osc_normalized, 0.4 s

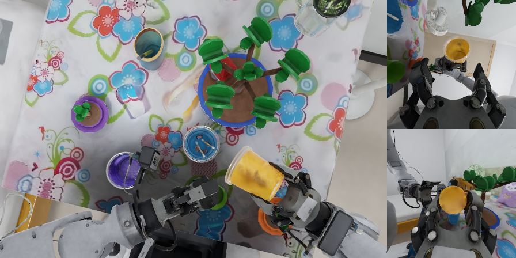R 265 -77 204, 31 87 38, 95 -32 -3, 59. L 232 1 175, 61 -80 -1, 15 10 98, 96. Camera 281 65 849, 6 0 -100, 24 -97 2

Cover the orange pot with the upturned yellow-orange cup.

[-0.091, -0.094, -0.004, -0.358, 0.077, 0.065, 0.14, 0.007, 0.187, -0.047, 0.407, -0.182, -0.001, -0.60]
